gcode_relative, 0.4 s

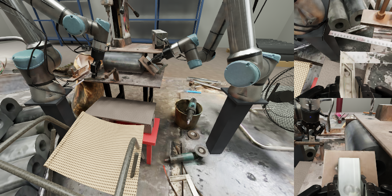R 268 -21 115, 21 85 -48, 97 -23 1, 40. L 165 345 60, -14 33 -93, 99 7 -13, 31. Camera -557 5 368, 83 -1 -56, -1 -100 0

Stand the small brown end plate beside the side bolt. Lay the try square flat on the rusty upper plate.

T1 G91 G1 X0.0 Y-0.2 Z0.4 A0.0 B0.0 C0.0 S0.3
T2 G91 G1 X0.0 Y0.0 Z0.0 A0.0 B0.0 C0.0 S0.1
